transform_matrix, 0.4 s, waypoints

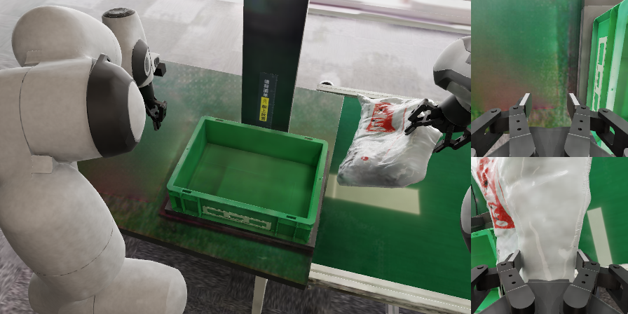R 595 -249 286, 7 28 -96, -19 -94 -29, 66. L 475 463 219, 0 -1 -100, 6 -100 0, 46. Camera -134 -19 939, 61 22 -76, 34 -94 0
right matrix: 0.978 -0.193 0.074 0.595 -0.206 -0.937 0.283 -0.249 0.015 -0.292 -0.956 0.286; gripper: 0.066
left matrix: 0.998 0.057 -0.005 0.475 0.057 -0.998 -0.005 0.463 -0.005 0.005 -1.000 0.219; gripper: 0.046

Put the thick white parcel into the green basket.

right matrix: 0.832 -0.545 0.104 0.548 -0.554 -0.827 0.097 -0.116 0.033 -0.139 -0.990 0.341; gripper: 0.028
left matrix: 0.998 0.058 -0.006 0.475 0.058 -0.998 -0.003 0.463 -0.007 0.003 -1.000 0.219
